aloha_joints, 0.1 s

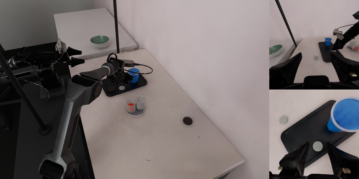R joints 46 134 -107 5 43 -15, 369 126 44, 24 39 -89, 85 -52 0, 53. L joints -2 -1 1 5 17 -7, 184 294 165, 97 0 -26, 0 -100 -1, 94. Camera 142 -600 702, 29 67 -69, 92 -39 0
[-0.033, -0.010, 0.023, 0.079, 0.302, -0.114, 1.00, 0.811, 2.345, -1.876, 0.085, 0.752, -0.256, 0.56]

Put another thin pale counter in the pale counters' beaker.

[-0.033, -0.010, 0.023, 0.079, 0.302, -0.114, 1.00, 0.806, 2.376, -1.853, 0.087, 0.707, -0.260, 0.56]
